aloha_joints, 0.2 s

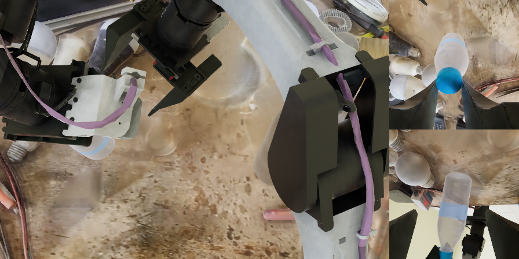R joints 20 129 123 -77 -21 61, 388 11 132, -1 37 -93, -63 -72 -28, 87. L joints -18 83 74 -57 25 81, 305 92 174, 22 -50 -83, -93 15 -34, 30. Camera -12 8 703, 49 -12 -86, -6 -99 10
[-0.307, 1.454, 1.297, -1.003, 0.428, 1.414, 0.34, 0.357, 2.252, 2.147, -1.338, -0.367, 1.066, 1.00]

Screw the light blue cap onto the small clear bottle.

[-0.371, 1.579, 1.484, -1.166, 0.359, 1.269, 0.22, 0.359, 2.234, 2.139, -1.352, -0.377, 1.038, 1.00]
